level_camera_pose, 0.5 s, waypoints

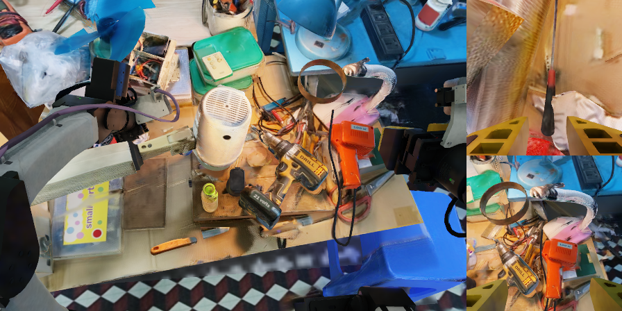R 276 408 219, -8 60 79, 100 1 9, 59. L -199 676 383, 6 88 48, 43 41 -81, 27. Camera 734, 4 92 40, 100 -4 0
R569602305492560579600501509059 L450669346506588548543541419027

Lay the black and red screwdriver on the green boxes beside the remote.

R570601305494558581600500507060 L451667346507587549544542420028
